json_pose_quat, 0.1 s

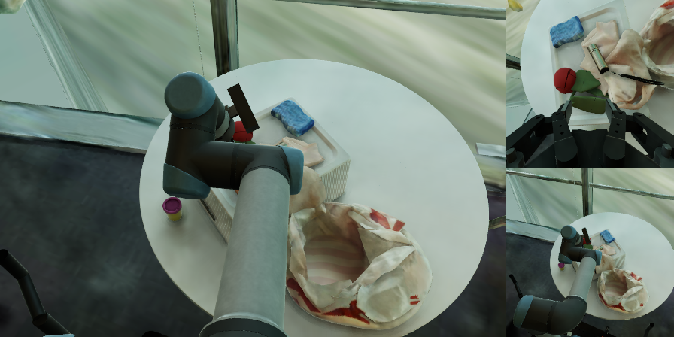R 541 252 296, 43 -2 -90, -67 -68 -30, 52. Camera -9 -14 1034, 55 21 -81, 36 -93 0
{"arm": {"position": [0.541, 0.252, 0.296], "rotation": [0.079, -0.893, 0.392, -0.207], "gripper": 0.052}}

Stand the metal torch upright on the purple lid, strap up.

{"arm": {"position": [0.585, 0.194, 0.293], "rotation": [-0.018, -0.955, 0.204, -0.213], "gripper": 0.046}}
